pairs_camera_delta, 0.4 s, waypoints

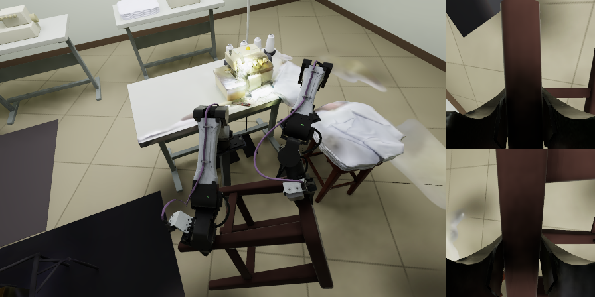R 260 172 696, 27 96 1, -91 25 33, 40. L -61 337 738, -28 78 56, 14 -55 83, 34. Camera 844, -5 -60 -80

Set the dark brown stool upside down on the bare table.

R: position x=+1 y=+34 z=+49 rotation rx=-5.0 ry=-12.9 rz=+6.7 grip=-40 | L: position x=-15 y=-3 z=-42 rotation rx=-6.5 ry=-11.6 rz=+5.7 grip=-34
